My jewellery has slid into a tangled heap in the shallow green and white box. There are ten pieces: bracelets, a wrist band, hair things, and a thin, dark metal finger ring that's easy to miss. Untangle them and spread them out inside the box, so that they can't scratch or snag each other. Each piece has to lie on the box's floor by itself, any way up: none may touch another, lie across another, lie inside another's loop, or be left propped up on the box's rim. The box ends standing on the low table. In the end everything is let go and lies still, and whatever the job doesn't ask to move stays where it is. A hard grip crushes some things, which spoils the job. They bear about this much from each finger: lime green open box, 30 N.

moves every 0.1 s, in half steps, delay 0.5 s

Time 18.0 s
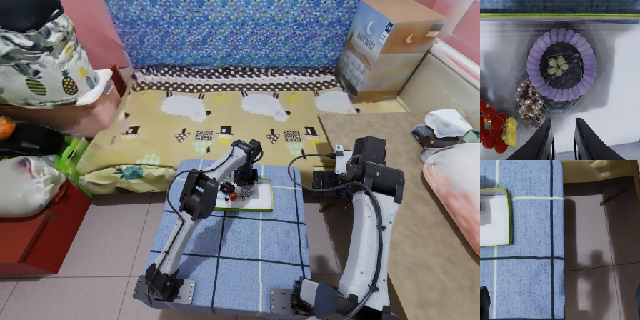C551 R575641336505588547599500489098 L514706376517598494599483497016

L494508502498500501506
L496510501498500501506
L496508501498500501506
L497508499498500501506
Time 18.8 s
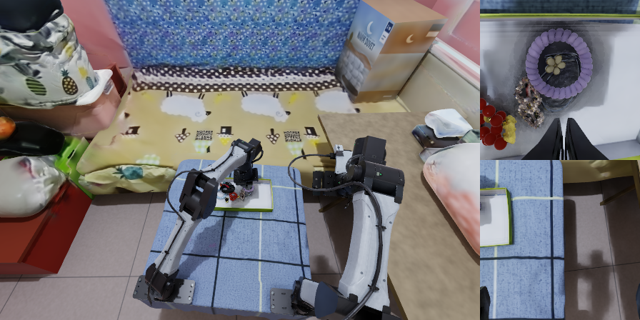C551 R575641336505588547599500489098 L514705376517598495598483497005

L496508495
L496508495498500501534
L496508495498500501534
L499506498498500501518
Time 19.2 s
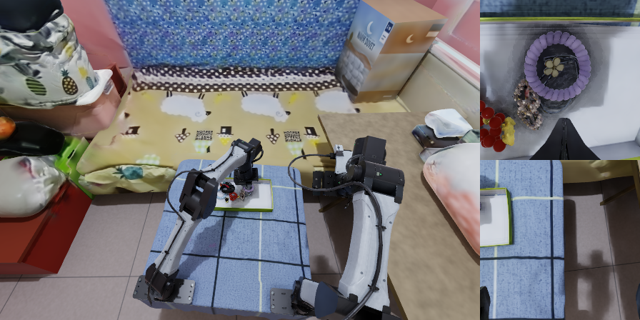C551 R575641336505588547599500489098 L514705376518598495598482497000

L501500502
hold
hold
L501476502
L501454502
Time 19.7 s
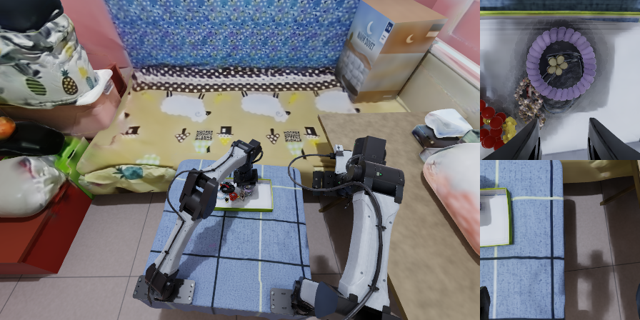C551 R575641336505588547599500489098 L514706375517598494599483497034

L505456509504526501500
L507476512508552504500
L506510511507584508500
L502536506507606514500
L502544506511620513500
L508538505514628510500
